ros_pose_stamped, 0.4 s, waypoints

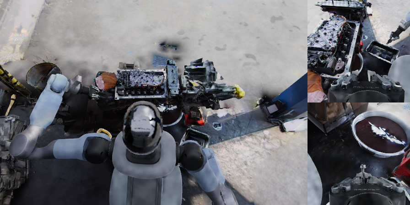R 241 -286 323, 48 40 -78, 73 -67 12, 5. L 378 293 762, 15 -69 -71, -98 -22 0, 23. Camera -182 -42 1813, 46 2 -89, 7 -100 1
right_pose: {position: {x: 0.2406, y: -0.2857, z: 0.3227}, orientation: {x: -0.855, y: -0.399, z: -0.321, w: 0.082}}
right_gripper: {position: 0.0049}
left_pose: {position: {x: 0.3782, y: 0.2927, z: 0.7621}, orientation: {x: 0.722, y: -0.576, z: 0.298, w: 0.240}}
left_gripper: {position: 0.0233}

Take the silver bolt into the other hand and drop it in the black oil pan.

right_pose: {position: {x: 0.2112, y: -0.3502, z: 0.2198}, orientation: {x: -0.888, y: -0.416, z: -0.197, w: 0.003}}
right_gripper: {position: 0.0000}
left_pose: {position: {x: 0.3846, y: 0.3447, z: 0.7729}, orientation: {x: 0.724, y: -0.576, z: 0.298, w: 0.237}}
left_gripper: {position: 0.0242}
